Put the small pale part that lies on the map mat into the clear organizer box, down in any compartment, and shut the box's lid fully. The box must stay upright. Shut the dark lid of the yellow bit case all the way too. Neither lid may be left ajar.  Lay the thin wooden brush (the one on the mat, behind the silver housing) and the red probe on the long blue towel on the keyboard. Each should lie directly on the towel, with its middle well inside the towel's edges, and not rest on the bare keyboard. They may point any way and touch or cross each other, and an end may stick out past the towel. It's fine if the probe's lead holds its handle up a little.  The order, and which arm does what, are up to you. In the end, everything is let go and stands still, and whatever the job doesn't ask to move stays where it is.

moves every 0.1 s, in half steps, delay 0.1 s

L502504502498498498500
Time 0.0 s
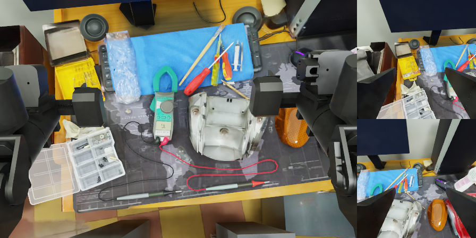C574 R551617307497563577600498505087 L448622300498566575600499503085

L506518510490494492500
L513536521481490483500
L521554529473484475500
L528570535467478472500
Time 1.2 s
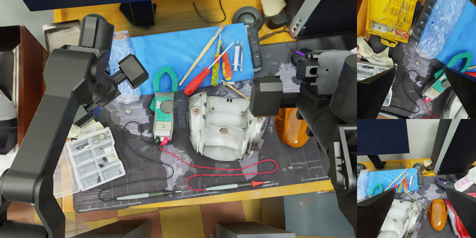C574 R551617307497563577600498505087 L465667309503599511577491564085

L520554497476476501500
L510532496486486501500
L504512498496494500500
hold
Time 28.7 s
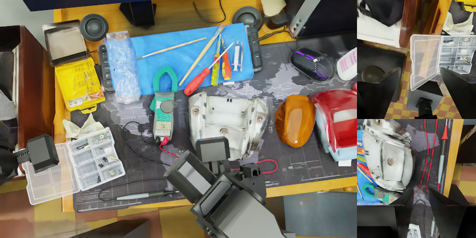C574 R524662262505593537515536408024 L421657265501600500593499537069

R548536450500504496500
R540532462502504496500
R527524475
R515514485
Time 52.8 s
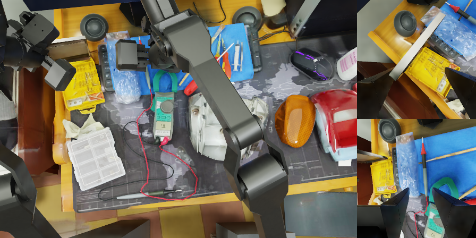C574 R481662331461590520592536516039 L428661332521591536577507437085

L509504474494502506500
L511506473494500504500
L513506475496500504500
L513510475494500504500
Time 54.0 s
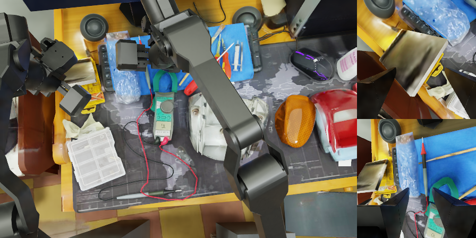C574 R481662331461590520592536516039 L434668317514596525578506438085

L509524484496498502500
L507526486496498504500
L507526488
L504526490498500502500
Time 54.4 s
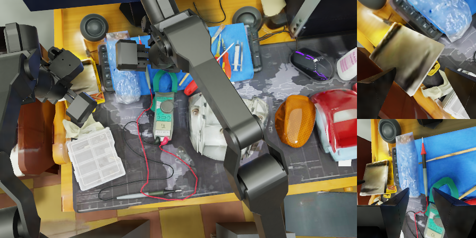C574 R481662331461590520592536516039 L436673314512597523578505438085

L504526490496500504500
L504526490
L502526494
L500526496498500502500
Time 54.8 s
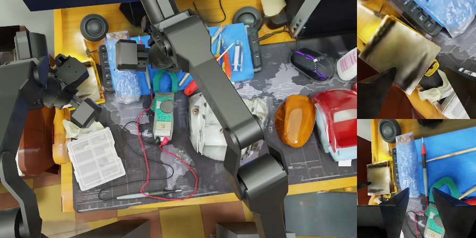C574 R481662331461590520592536516039 L437678312510597522578506438085

L502522496
L502504496
L500488494
L502480494
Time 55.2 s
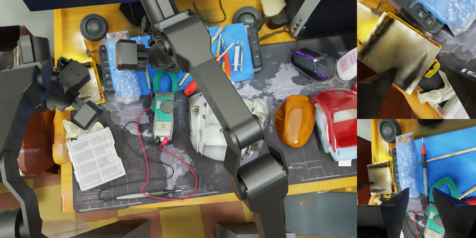C574 R481662331461590520592536516039 L437679312509597521578506438085

L500474496
L500472500
L500472496
L500472496
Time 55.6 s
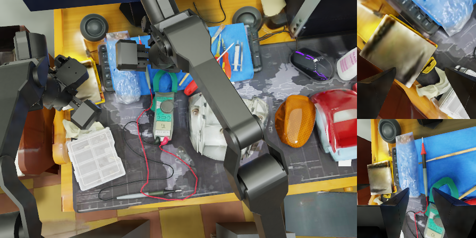C574 R481662331461590520592536516039 L437674311510597521578505438085

L500472496
L500472498
L500472496
L500472496
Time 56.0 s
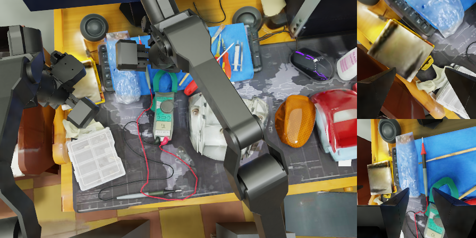C574 R481662331461590520592536516039 L437668310510597521578505438085

L500474496
L500484498
L500494500
hold
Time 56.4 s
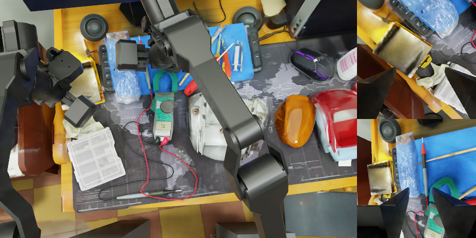C574 R481662331461590520592536516039 L437665310510597521578506438085

hold
hold
hold
hold
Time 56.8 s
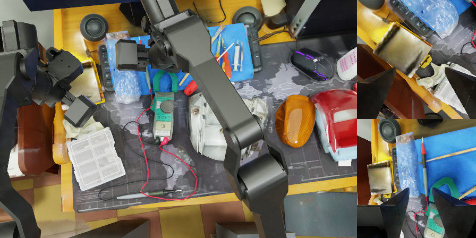C574 R481662331461590520592536516039 L437665310510597521578506438085

hold
hold
hold
hold
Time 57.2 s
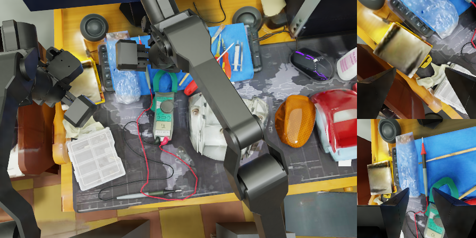C574 R481662331461590520592536516039 L437665310510597521578506438085

hold
hold
hold
hold
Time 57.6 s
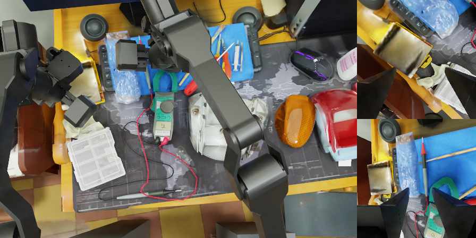C574 R481662331461590520592536516039 L437665310510597521578506438085

done
